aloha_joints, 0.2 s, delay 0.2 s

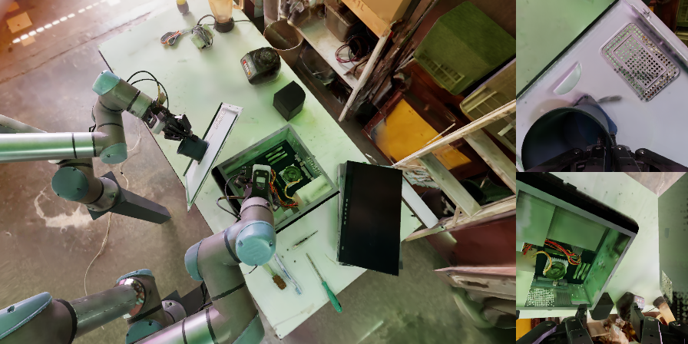R joints 80 -96 97 -110 -56 -23, 557 -120 415, 36 50 -79, -39 85 36, 54. L joints 72 -102 130 -164 -121 90, 468 150 327, 42 -68 -59, 66 -21 72, 6. Camera 449 -277 1158, 16 23 -96, 83 -56 0
[1.260, -1.773, 2.265, -2.871, -2.109, 1.578, 0.07, 1.391, -1.667, 1.699, -1.919, -0.981, -0.394, 0.62]

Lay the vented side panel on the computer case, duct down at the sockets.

[1.260, -1.773, 2.265, -2.871, -2.109, 1.578, 0.00, 1.514, -1.699, 1.559, -1.804, -0.817, -0.364, 0.61]
